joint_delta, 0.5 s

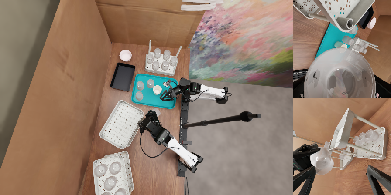R joints -3 24 31 -19 -36 61, 230 -161 302, 82 55 -15, 10 -40 -91, 82. L joints -33 94 107 -69 26 -69, 292 -23 331, 17 -64 -75, 41 -64 64, 69. Camera 314 125 1310, 3 -27 -96, -99 -11 0

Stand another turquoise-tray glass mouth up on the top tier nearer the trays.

R331701655274438205499 L522443462504369662483
